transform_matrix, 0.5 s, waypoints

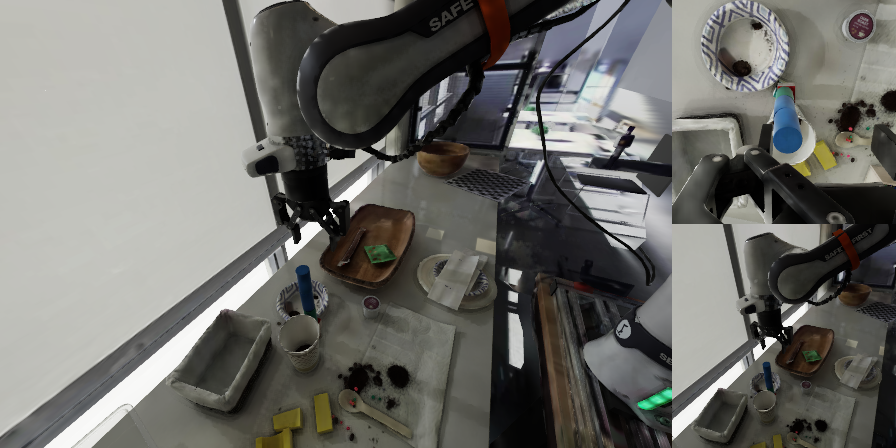R 595 183 292, 0 -3 -100, -98 -18 0, 75. Camera 362 467 579, 45 -70 -56, -86 -51 -6
matrix: 0.177 -0.984 0.005 0.595 -0.984 -0.177 -0.028 0.183 0.028 0.000 -1.000 0.292; gripper: 0.075

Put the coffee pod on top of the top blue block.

matrix: 0.194 -0.981 0.000 0.519 -0.981 -0.194 -0.003 0.096 0.003 0.001 -1.000 0.106; gripper: 0.088
